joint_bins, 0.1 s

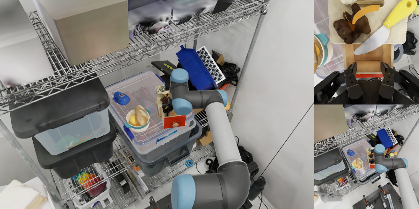R joints -205 -85 86 -97 -89 -6, 559 -114 355, 10 -4 -99, -34 -94 0, 56. Camera -99 352 1318, 58 -32 -74, -48 -88 1

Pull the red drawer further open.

128 128 128 128 128 128 168
